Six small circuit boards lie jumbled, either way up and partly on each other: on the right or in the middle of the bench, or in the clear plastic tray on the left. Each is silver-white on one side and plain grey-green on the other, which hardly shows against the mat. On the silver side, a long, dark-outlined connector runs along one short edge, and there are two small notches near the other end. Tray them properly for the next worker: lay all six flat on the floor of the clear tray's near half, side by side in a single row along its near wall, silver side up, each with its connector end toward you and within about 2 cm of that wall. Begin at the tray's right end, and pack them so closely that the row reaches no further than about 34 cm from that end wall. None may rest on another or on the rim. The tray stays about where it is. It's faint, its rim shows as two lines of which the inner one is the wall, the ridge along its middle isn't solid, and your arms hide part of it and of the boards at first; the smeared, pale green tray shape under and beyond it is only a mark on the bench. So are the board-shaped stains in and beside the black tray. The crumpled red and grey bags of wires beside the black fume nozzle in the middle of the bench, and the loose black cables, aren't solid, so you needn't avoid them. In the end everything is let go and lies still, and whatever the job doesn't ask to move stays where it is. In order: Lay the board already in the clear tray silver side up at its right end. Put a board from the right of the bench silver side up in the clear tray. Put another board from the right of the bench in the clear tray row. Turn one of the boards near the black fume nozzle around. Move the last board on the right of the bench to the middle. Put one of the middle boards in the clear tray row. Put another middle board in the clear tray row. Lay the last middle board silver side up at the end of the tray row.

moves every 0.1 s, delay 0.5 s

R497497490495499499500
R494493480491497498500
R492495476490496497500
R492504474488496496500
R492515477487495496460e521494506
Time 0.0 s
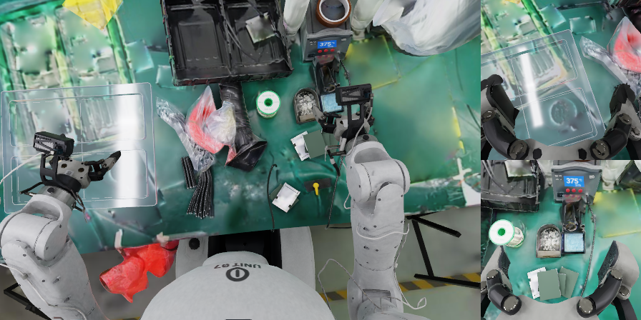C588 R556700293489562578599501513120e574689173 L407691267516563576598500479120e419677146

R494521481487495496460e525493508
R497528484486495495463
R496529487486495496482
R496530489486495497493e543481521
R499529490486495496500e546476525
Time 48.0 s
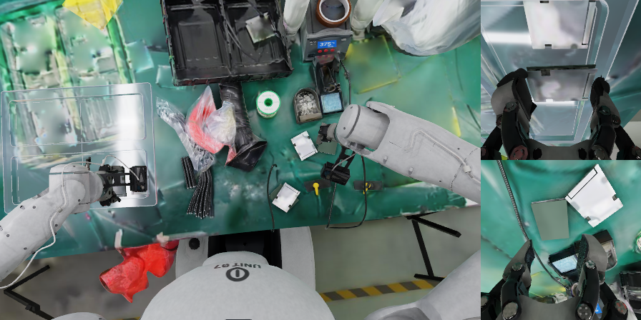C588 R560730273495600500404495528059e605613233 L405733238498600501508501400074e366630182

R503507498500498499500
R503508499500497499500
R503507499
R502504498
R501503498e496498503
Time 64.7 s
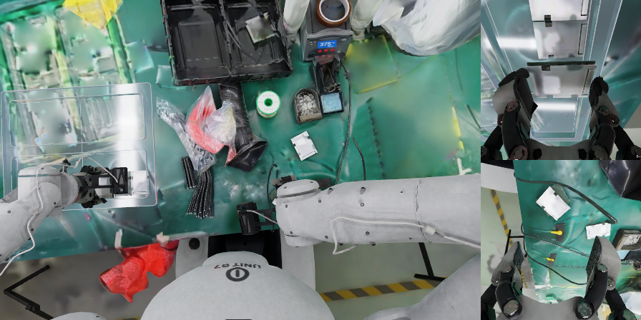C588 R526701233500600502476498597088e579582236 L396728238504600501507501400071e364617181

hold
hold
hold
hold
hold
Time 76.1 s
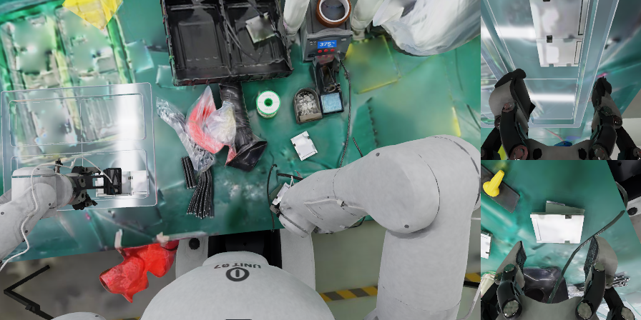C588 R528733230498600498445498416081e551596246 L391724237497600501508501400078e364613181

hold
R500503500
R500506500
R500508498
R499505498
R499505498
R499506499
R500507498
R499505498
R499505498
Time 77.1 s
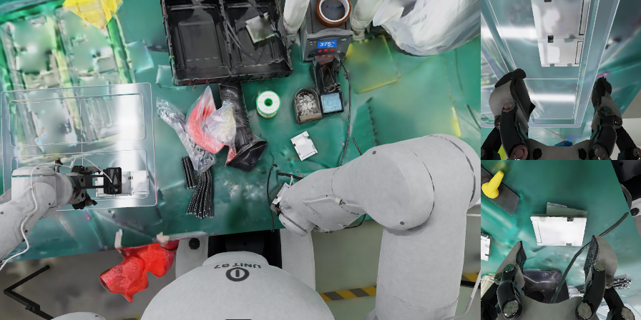C588 R529735230498600499445498416081e551598247 L391724238497600501508501400078e364613181

R499507499
R499508499
R499505498
R499504498
R500504498
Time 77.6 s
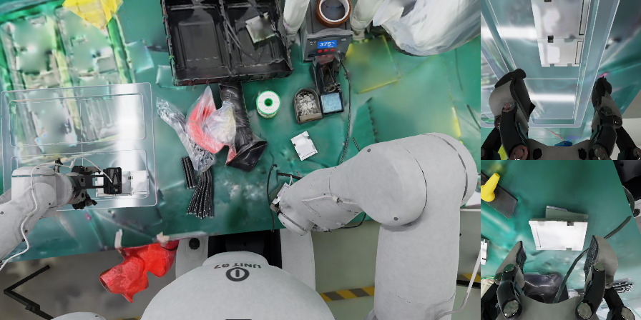C588 R529737230499600499445498416081e550600248 L391724238497600501508501400078e364613181

R500504498
R499504499
R499504499
R499504498
R499503498
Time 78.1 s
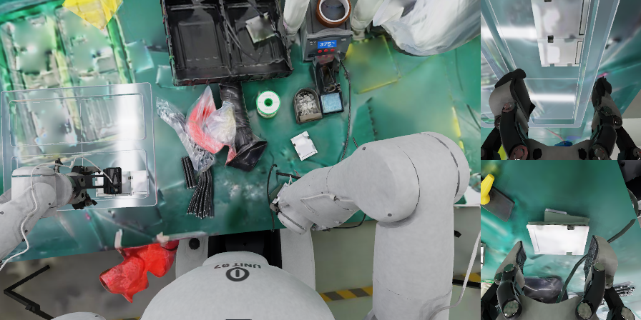C588 R529740230498600499445498416081e550602248 L391724238497600501508501400078e364613181

R499503498
R499502499500500500460
R499502498500500500460
R499501499500500500460
R499501499500500500460
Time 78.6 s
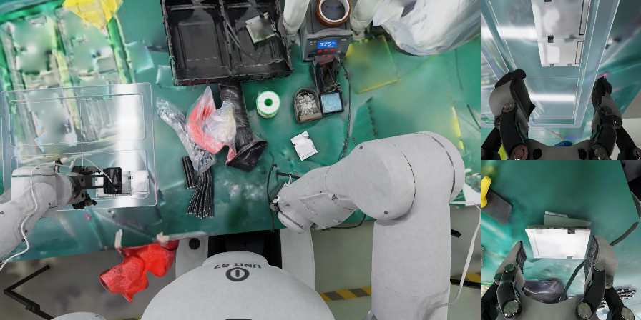C588 R529741230499600499445498416081e549604249 L391724238497600501508501400078e364613181

R499501498500500500460
R499501498e504503501
R499501498e505503501
R499501498
R499501498
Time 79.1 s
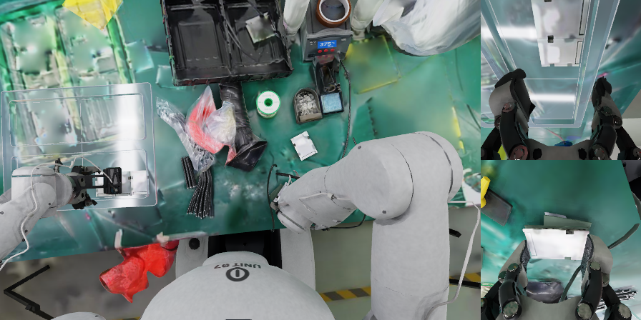C588 R529742230499600499445498416071e549604249 L391724238497600501508501400078e364613181

R499501498
R499501498
R499501498
R499501498
R499489498499501501490 L508500497500501498500
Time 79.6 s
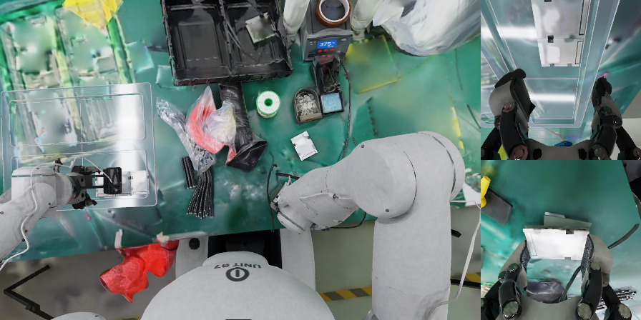C588 R529742230499600499445499416071e551604249 L391724238497600501508501400078e364613181

R499477498499502501490 L515500495500501497500
R497478500500510500490 L521500493500501496500
R496485500500517500490 L523501492499501496500
R495490499500519501490 L525501491499501495500
R494491499500519502490 L526501491500501495500
R493492498500519502490 L526501491500501495500
R493492498500520501490 L526501490499501495500
R491494497499520501490 L526501491499501495500
R489495496499519501490 L526501491500501495500
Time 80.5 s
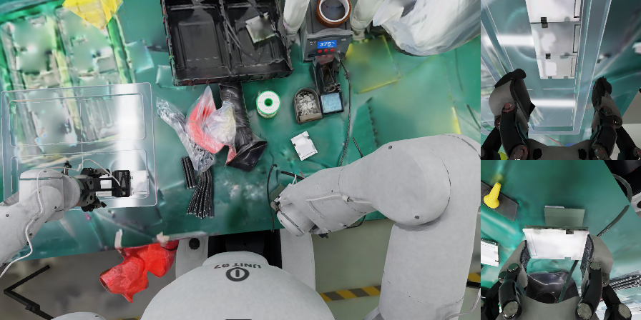C588 R529734230500600499429499429071e557599248 L401724236504600501506501400078e364614181

R489496496500519501490 L526500491500501495500
R489496497500519502490 L525500490499502495500
R489497496499519502490 L525501491499501495500
R489497497499520501490e502508501 L525501491499501495500
R489498497500520501490e498506502 L526501490500501495500
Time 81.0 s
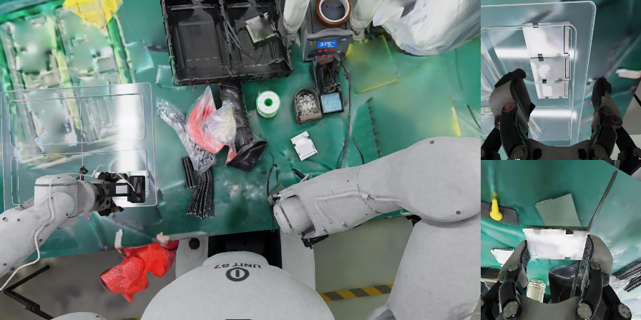C588 R527730230499600500409499459071e567601248 L413724233512599502505501400078e364617181

R489499499501518501490 L526500490500501495500
R489499497500519501490 L523500490499501497500
R489499497499520501490 L520500493
R489500497499519501490 L513500495
R489500498500519500490 L506500498
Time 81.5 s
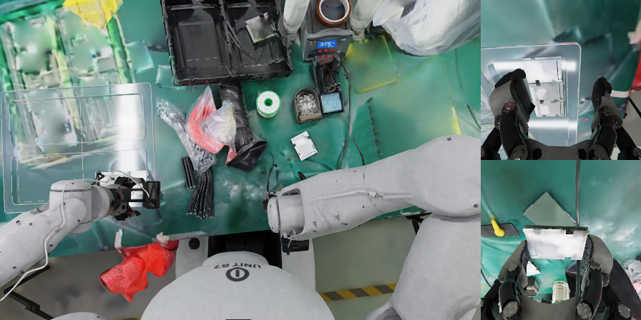C588 R523728230498600501400498495070e572607248 L426724230521598502503501400078e365621181

R489501498500519500490
R489501498500519501490
R490501497500519501490
R490501497500519500490
R490501497499519500490
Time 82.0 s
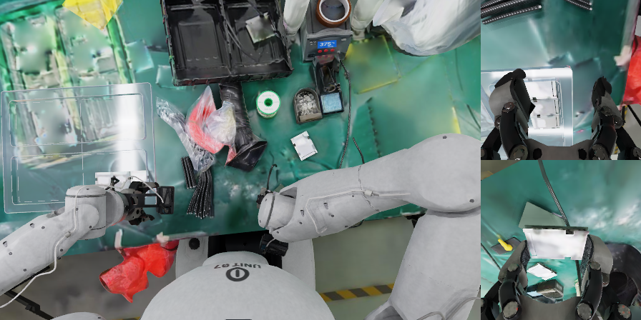C588 R520728229499600501404498527070e572611249 L433724228523597501503500400078e365625182

R489501497499519501490e504518500
R490501498500519501490e505519499
R490502497500520501490
R490502497499520500490
R491501496499519500490
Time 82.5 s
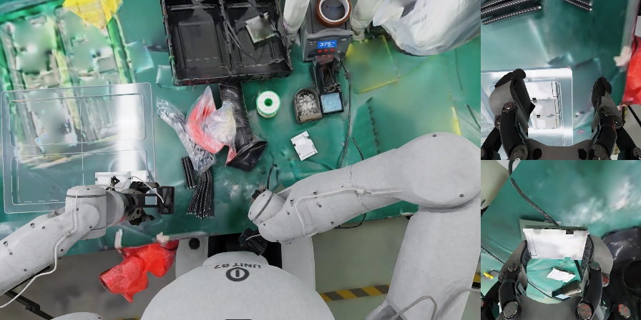C588 R515729228499600502422498562070e571616249 L433724227523597501503500400078e365625182

R490501497500519500490
R490502496499519500490
R490503497499519501490e502520497
R491503497500519501490e503521496
R492503496499520500490
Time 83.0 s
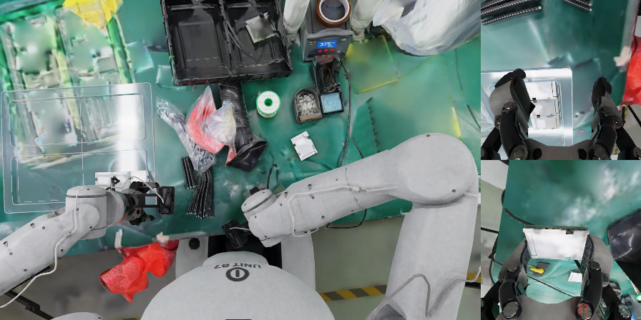C588 R512729227500600503446498584070e572623249 L434724227523597501503500400078e365625182

R491504495499520500490
R492505497499512500490
R494506496498504500490
R496505498499503500490
R496505497500503500490
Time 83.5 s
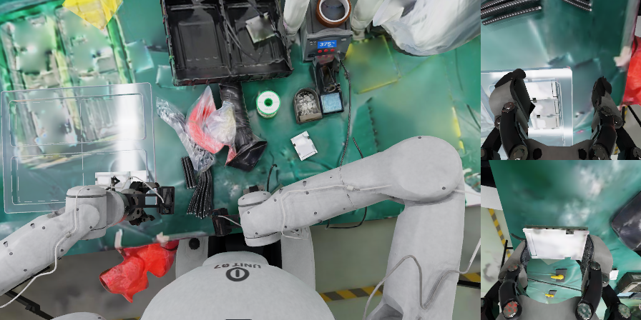C588 R508731226500600503482497598070e571631248 L434724227523597501503500400078e365625182

R496505497500503501490
R496505497
R497504498499502500490
R498502498
R499501498
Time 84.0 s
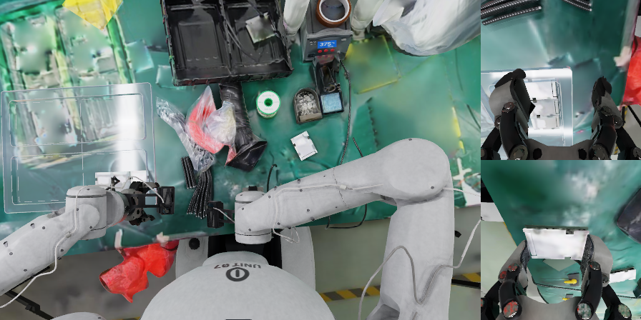C588 R505733225501600503495497600070e570636248 L434724227523597501503500400078e365625182

R499500498
R499500498
R499500498
R499500498
hold
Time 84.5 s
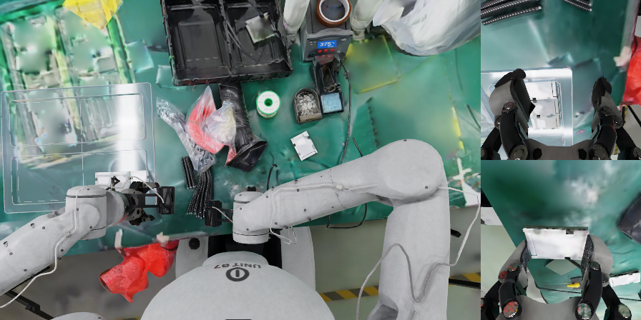C588 R504735225501600503498497600070e569638247 L434724227523597501503500400078e365625182

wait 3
R500502500
R500505500
R500507500
R501505500
R501505500500498500490
R501507500
R501508499
R501505499
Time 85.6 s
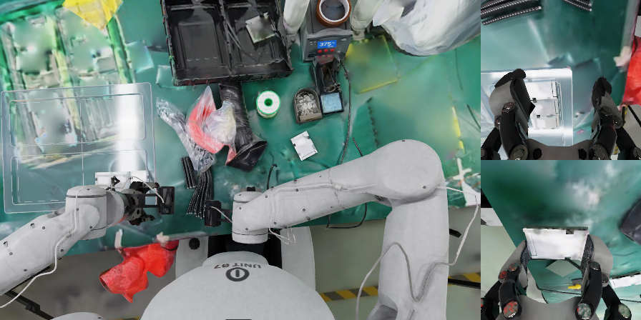C588 R504736224500600502499498600070e569638247 L434724227523597501503500400078e365625182

R501505500
R501506500
R501508500
R501505500
R501504500
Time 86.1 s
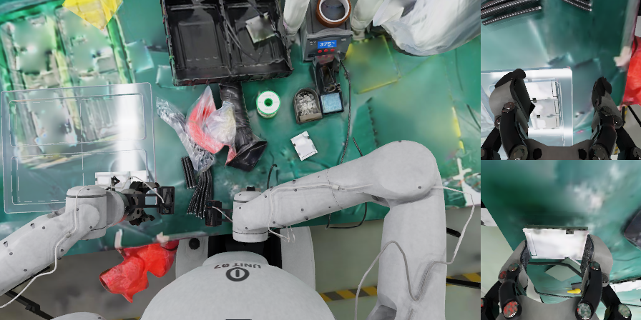C588 R504739224500600502497498600070e568640247 L434724227523597501503500400078e365625182

R500504500
R501505500
R501504500
R501504499
R501504499
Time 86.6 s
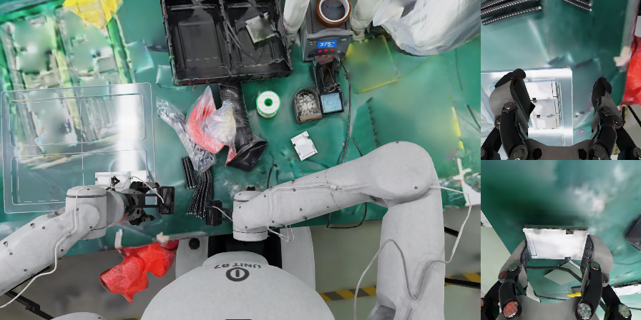C588 R504741224500600502497498600070e568641247 L434724227523597501503500400078e365625182

R501504500
R501503500
R500502500500499500519
R500502500500499500519
R501501500501500500516
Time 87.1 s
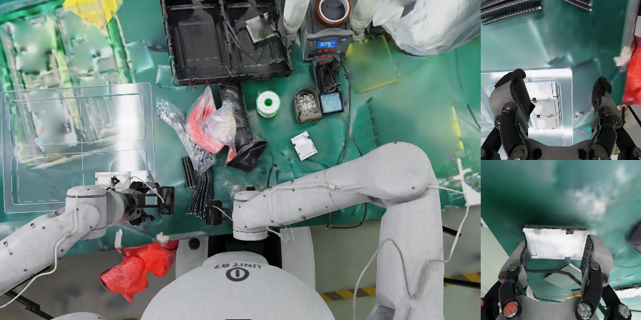C588 R504743224500600502497498600070e568642246 L434724227523597501503500400078e365625182

hold
hold
hold
hold
hold
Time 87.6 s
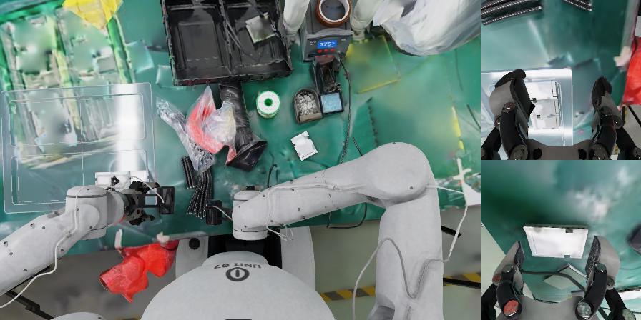C588 R504743225500600502497498600086e567642246 L434724227523597501503500400078e365625182

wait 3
R500488500
R500476500
R507471503
R515471505
R525478505500496500482
R528485505500491500482
R528492504500486499489
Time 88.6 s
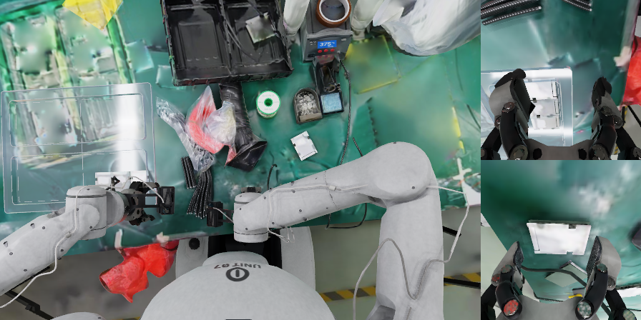C588 R504741224501600502497498600088e569641247 L434724227523597501503500400078e365625182

R524494503501483500500
R523496504501482500500e520487493 L508500499
R524497503500481499500e520489492 L516501497500500501500
R524498503500482499500 L524501496500500502500
R523498504501482500500 L527501496500500502500
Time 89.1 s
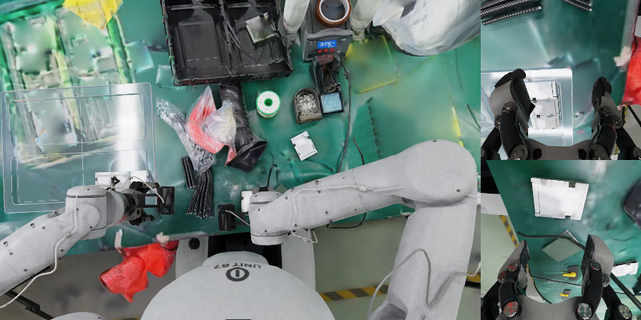C588 R514730225500600502487498599071e579631246 L434724227523597501503500400078e365626182

R523498506501481500500 L529501496501500501500
R524498507500481499500 L528501496501501502500
R523498510500482499500 L528501495500501502512
R522498512501482500500 L529501496500500501513
R520499514501482500500e517490488 L528502497500500502509
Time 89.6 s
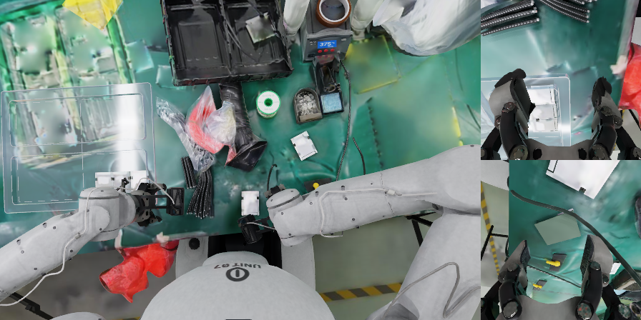C588 R525729227499600502453498588071e588624244 L440725226520598501503500400078e367633183

R519499515500482499500e515492489 L528502498
R516499519501482500500 L528502499500500502500
R515499521501482500500 L526502499500500503500
R513500522501482499500 L528502499e522518522
R511500524501482499500e490481505 L527503499500500502500e522513525
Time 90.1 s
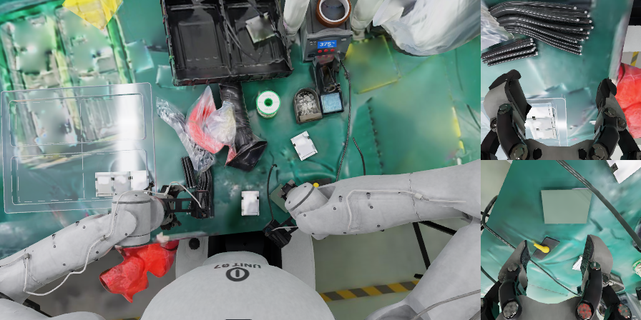C588 R537729232498600501422498563071e596616240 L454726224515599501503501400090e375651188

R508500524501482499500e483477509 L525503500501501504500
R507500526501481499500 L526502500501501503500
R505500526501481499500 L525502501501501503500
R505500526501481499500 L524502502501501503500e525491545
R504500526501481499500e477483509 L525503502501501503500
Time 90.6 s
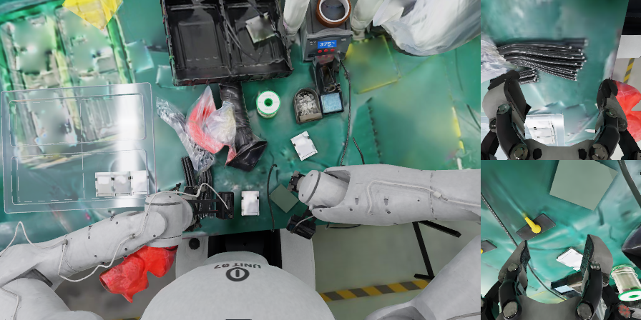C588 R542729240497600500406497535071e599612237 L467727224511599501503500400090e385662196

R504501526501481499500e476485509 L525503504501501504500
R504501526501481499500 L525503501500501503500e533491534
R504502526501482499500 L524503504501501503500
R503503526501481499500 L524504503501500503500
R503504524501482499500 L524505501501500503500e533494520
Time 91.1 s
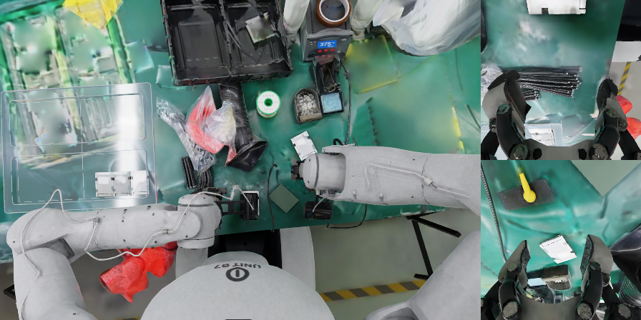C588 R543730252497600499400497496071e589603241 L482728223506600501503501400090e399663215

R503502515501490499500 L514503502e523489518
R502506511501495500500 L511504504501501502500
R501510510500495500500 L512505503
R502510510500496499500 L513505501500500502500e520491512
R501508508500497500500 L509504500e518486515
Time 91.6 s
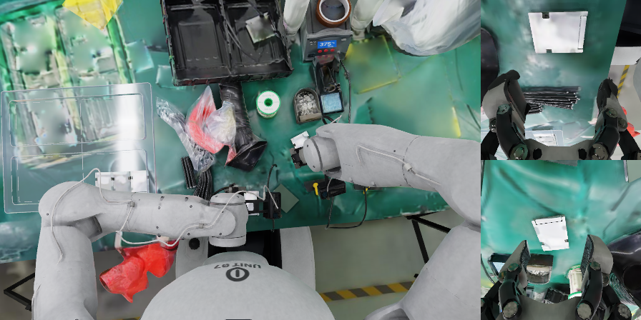C588 R543731264497600499408497462071e580600244 L495730223501600500503500400090e413661228

R500504504 L506504505
R501501502 L504505503
R500500501 L503506501e509489509
L503506501e510485512
L502504505
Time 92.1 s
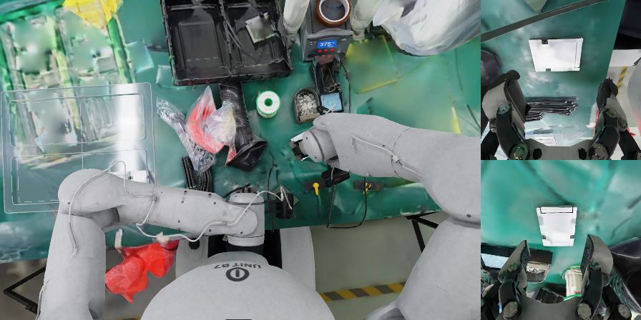C588 R543735269497600499411497454071e576602246 L501732223498600500502500400090e423657234

L502504504
L502503502e509488508
L501502501e508487508
L499500505
L499501502
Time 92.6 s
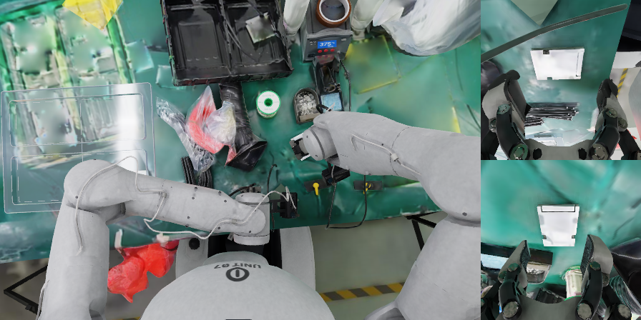C588 R543735269497600499411497454071e576602246 L503734223498600500502500400090e427653238

hold
hold
hold
hold
hold
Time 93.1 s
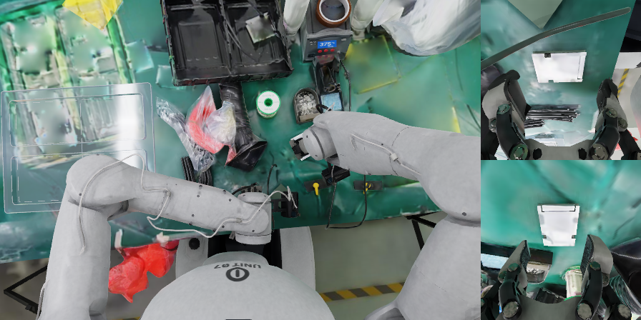C588 R543735269498600499411498454071e576602246 L503735224498600501502501400090e429650240

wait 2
R500503500 L500502501
R500505499 L499504501
R500506499 L499506500
R500505500 L499505499e507490506
R500505501 L499506498500499501500e509488507
R500505501 L499505503
R500506500501501500500 L499506501
R500505500 L499504500
R500505499 L500505499e503495502
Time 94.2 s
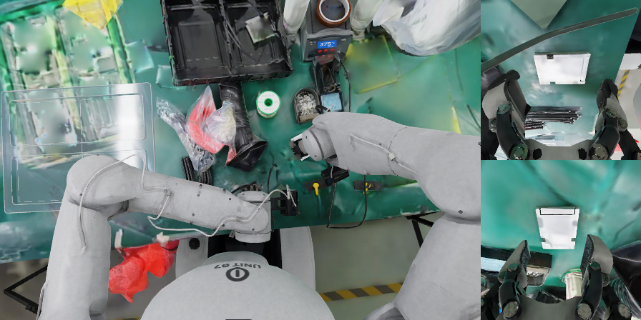C588 R543737269498600499411497454071e576604247 L503737224498600500503500400090e429650240

R500505500 L500506499e505495503
R500506500 L499506502
R500505501 L499505500
R500504501 L500504499
R500504500 L501504498
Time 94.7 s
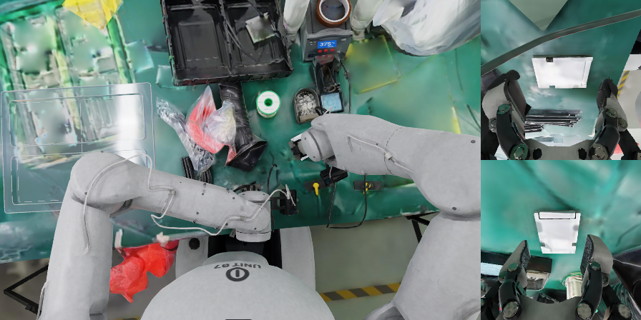C588 R543739269498600500411498455071e575606247 L503740224497600501504501400090e432647242

R500504500 L500504499
R500504500 L500504498
R500503501 L500504498e503497502
R500503500 L500503498e503496502
R500503500 L500502501
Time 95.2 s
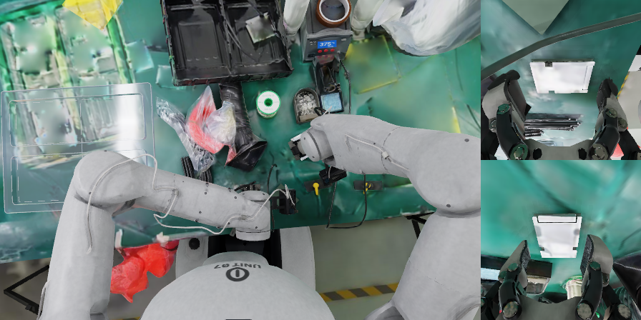C588 R543741269498600500411498455071e575608248 L503742225497600501504501400090e433646242

R500503500 L500503501
R500501501500500500460 L500502499500500500460
R500500501500500500460 L500501498499500500460
R500500501500500500460 L500500498499500499460
R501500500500500500460 L500500498500500499460
